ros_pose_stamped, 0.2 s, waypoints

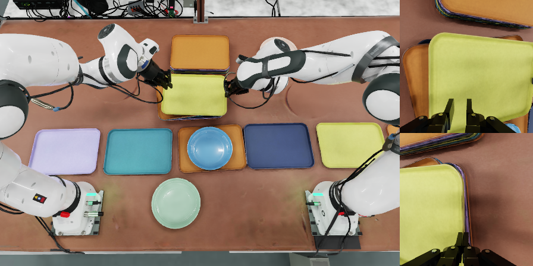R 460 -112 75, 0 43 -90, -3 -90 -43, 4. L 468 156 139, 1 -44 -90, 2 -90 44, 21. Camera -102 10 1043, 36 1 -93, 0 -100 -1
right_pose: {position: {x: 0.4603, y: -0.1118, z: 0.0752}, orientation: {x: -0.975, y: 0.015, z: 0.003, w: 0.223}}
right_gripper: {position: 0.0040}
left_pose: {position: {x: 0.4678, y: 0.1563, z: 0.1387}, orientation: {x: 0.974, y: 0.009, z: 0.001, w: 0.225}}
left_gripper: {position: 0.0211}

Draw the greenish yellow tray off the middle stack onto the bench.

right_pose: {position: {x: 0.4608, y: -0.1118, z: 0.0752}, orientation: {x: -0.975, y: 0.015, z: 0.002, w: 0.223}}
right_gripper: {position: 0.0000}
left_pose: {position: {x: 0.4677, y: 0.1563, z: 0.1386}, orientation: {x: 0.974, y: 0.009, z: 0.001, w: 0.225}}
left_gripper: {position: 0.0217}
